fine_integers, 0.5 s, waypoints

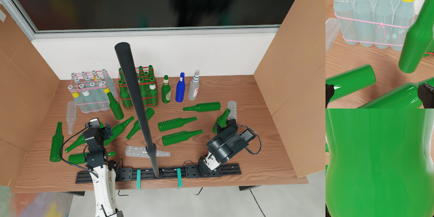R 258 -396 119, 94 22 -26, 24 -97 5, 66. L 215 319 212, 86 28 -43, 30 -95 -1, 90. Camera -200 -23 1008, 55 -1 -84, -4 -100 -1
25814,-39629,11894,-23822,-3323,-18430,6578,21535,31910,21155,-24877,-3765,-15726,9036

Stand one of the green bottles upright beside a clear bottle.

25553,-39105,11382,-23635,-3095,-18262,2456,21533,31911,21155,-24884,-3771,-15713,9114
